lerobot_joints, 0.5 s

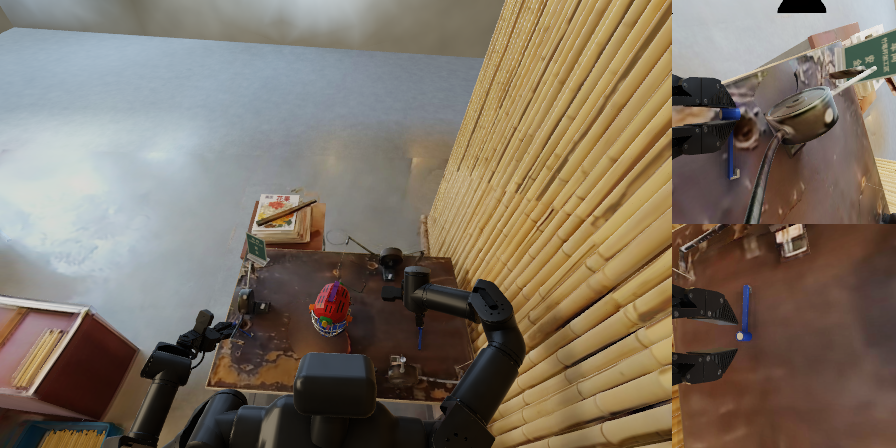R joints -104 -43 128 -101 -38 63 49, 461 -334 78, -5 -27 -96, 98 -18 0, 31. L joints 28 47 21 -110 25 36 -32, 413 412 20, 62 -28 -74, -45 -89 -5, 17. Camera -99 -3 1261, 66 1 -75, 5 -100 2
{"right_j1.pos": -104.5, "right_j2.pos": -43.2, "right_j3.pos": 127.9, "right_j4.pos": -101.1, "right_j5.pos": -37.6, "right_j6.pos": 62.7, "right_j7.pos": 48.7, "right_grip.pos": 29, "left_j1.pos": 27.9, "left_j2.pos": 47.0, "left_j3.pos": 21.2, "left_j4.pos": -109.7, "left_j5.pos": 24.7, "left_j6.pos": 36.4, "left_j7.pos": -32.3, "left_grip.pos": 15}

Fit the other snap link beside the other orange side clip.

{"right_j1.pos": -111.2, "right_j2.pos": -38.4, "right_j3.pos": 137.7, "right_j4.pos": -99.3, "right_j5.pos": -49.7, "right_j6.pos": 56.9, "right_j7.pos": 41.5, "right_grip.pos": 30, "left_j1.pos": 27.9, "left_j2.pos": 47.0, "left_j3.pos": 21.2, "left_j4.pos": -109.7, "left_j5.pos": 24.7, "left_j6.pos": 36.4, "left_j7.pos": -32.3, "left_grip.pos": 0}
